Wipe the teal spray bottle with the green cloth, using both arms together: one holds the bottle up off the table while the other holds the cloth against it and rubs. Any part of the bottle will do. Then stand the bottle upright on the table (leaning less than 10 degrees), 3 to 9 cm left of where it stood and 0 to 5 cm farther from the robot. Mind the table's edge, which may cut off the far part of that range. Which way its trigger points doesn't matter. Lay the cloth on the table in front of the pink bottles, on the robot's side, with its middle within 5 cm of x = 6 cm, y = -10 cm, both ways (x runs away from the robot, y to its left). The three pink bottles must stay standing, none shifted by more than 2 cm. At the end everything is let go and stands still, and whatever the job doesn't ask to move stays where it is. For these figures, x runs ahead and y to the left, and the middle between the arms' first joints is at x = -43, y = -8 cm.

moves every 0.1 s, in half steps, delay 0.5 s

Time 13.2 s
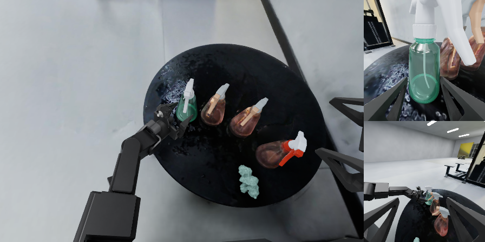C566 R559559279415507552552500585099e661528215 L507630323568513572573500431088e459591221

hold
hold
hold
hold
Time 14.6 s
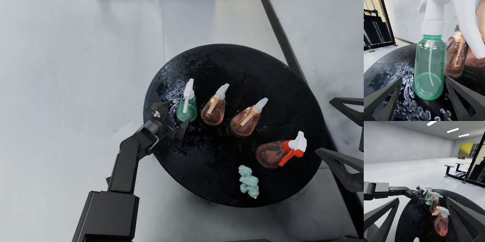C566 R559559279415507552552500585099e661528215 L504631324565512575575499434091e459590222

L523500501
L521498502
L523498501
L517494503
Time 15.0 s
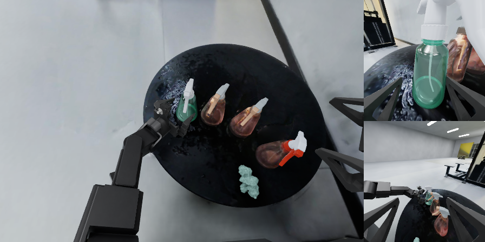C566 R559559279415507552552500585099e661528215 L506631326565511575575499434091e461588224

L511492503500502500460
L503496503500502500460
L501498501500500500475
L501500501499500501479
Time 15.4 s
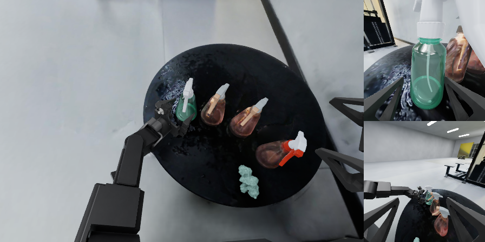C566 R559559279415507552552500585099e661528215 L507631326566512574575499434086e462588225

L501498499501500499479
L500502497501500499479
hold
L500504497
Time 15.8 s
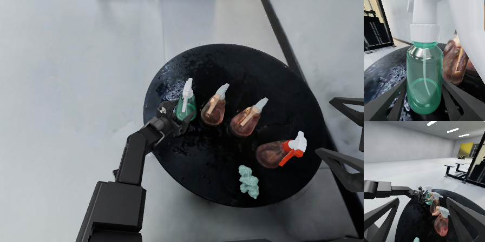C566 R559559279415507552552500585099e661528215 L509631326567513573574500433068e462587226

hold
hold
hold
hold
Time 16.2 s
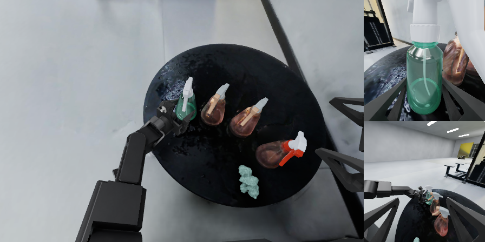C566 R559559279415507552552500585099e661528215 L509630326567512574574500433068e462587226

L496472496
L490442493
L478400491507504496490
L452374498509506498490
L449352507511510498490
L457348504511514498490
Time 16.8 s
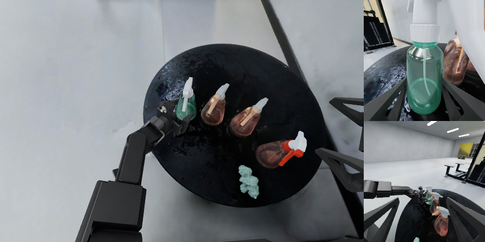C566 R559559279415507552552500585099e661528215 L509630326567514573574500433068e462587225

L469356499508516500490
L470348497511514500490
L486352488511514500490
L502362476510514499490
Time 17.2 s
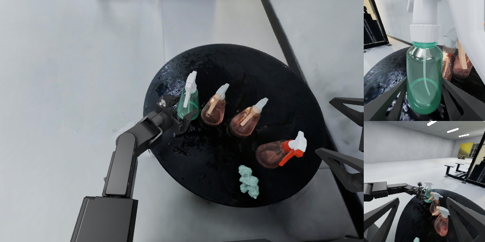C566 R559559279415507552552500585099e661528215 L509613322573515567568497426068e456592219

L530386459510516499490
L553404448510518499490
L561436449509516498490
L568470450506514497490
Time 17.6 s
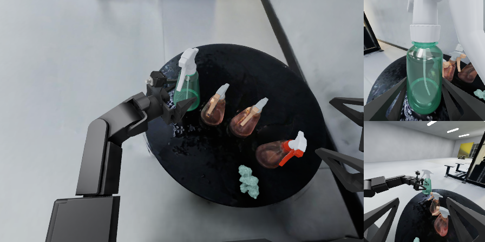C566 R559559279415507552552500585099e661528215 L508591318582515556557496418068e453590219

L566492450501514499490
L542498466500510500490
L544488468501510499490
L550486462501512499490
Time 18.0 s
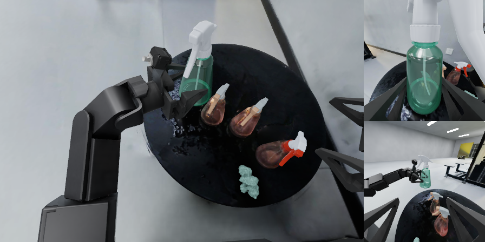C566 R559559279415507552552500585099e661528215 L515572310587513547548500412068e454590219

L568490450501516499490
L549496465501510499490
L545494466501510499490
L548494464501510499490
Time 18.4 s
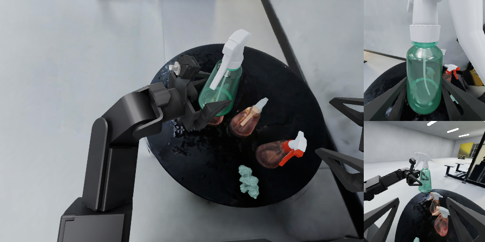C566 R559559279415507552552500585099e661528215 L524572303590513541542499409068e458593218

L567490452501514499490e540516496
L549494465501512499490
L547490468502510496490
L548494466501508499490
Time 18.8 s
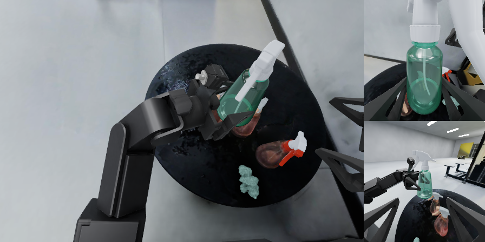C566 R559559279415507552552500585099e661528215 L534571296593513534535499406068e462595218

L561494457501510499490
L551496464501508499490
L536498475
L529500481
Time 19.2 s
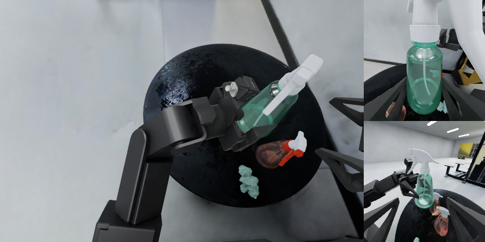C566 R559559279415507552552500585099e661528215 L544571290595513528528500404068e468598217

L535498476e506504497
L531498477e500500500
L518500481
L510500490
